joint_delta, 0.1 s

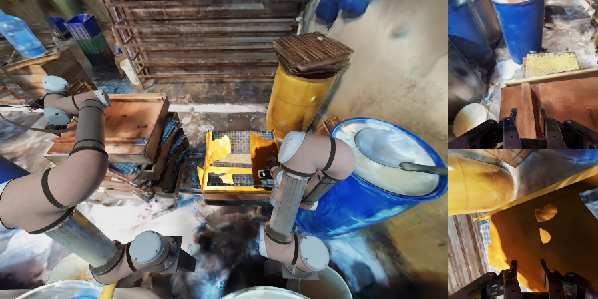R joints 77 -56 145 -227 -75 -87, 532 -249 772, 76 9 -65, -65 20 -73, 36. L joints 116 -73 73 -104 -58 126, 473 870 1121, -6 56 -83, 99 -6 -11, 36. Camera -109 -3 1724, 62 4 -78, 4 -100 -2

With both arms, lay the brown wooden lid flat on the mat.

R500500500500500500499 L542510505427471497501
